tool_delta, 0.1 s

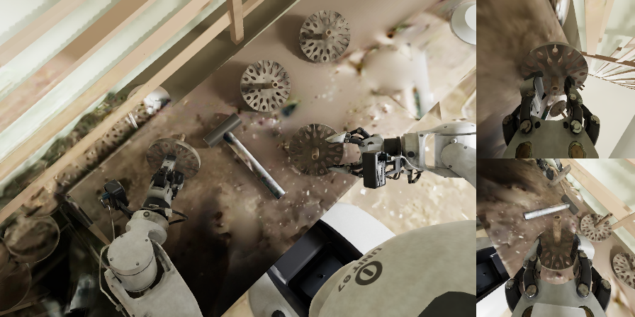R 169 762 158, -95 31 4, -8 -37 93, 58. L -190 783 135, 11 55 83, 7 -84 54, 39. Camera 849, -4 98 19, 100 5 0

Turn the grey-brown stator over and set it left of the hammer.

R496501528499502500476 L500502491500500500507
